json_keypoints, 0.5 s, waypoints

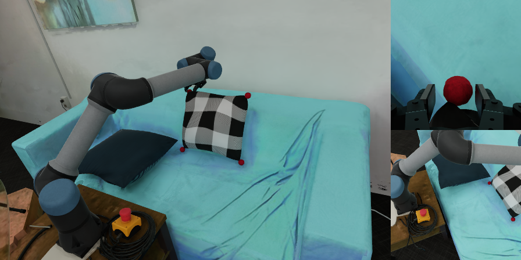R 865 -22 342, 20 60 -78, 72 -63 -30, 41. Camera -280 -764 905, 71 47 -52, 47 -87 -15
{"arm": {"points": [841.1, -93.5, 435.3, 843.5, -2.8, 351.1, 886.9, -41.0, 333.0]}}

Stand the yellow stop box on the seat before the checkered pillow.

{"arm": {"points": [831.6, -121.9, 480.1, 819.2, -18.1, 402.1, 892.1, -82.3, 371.6]}}
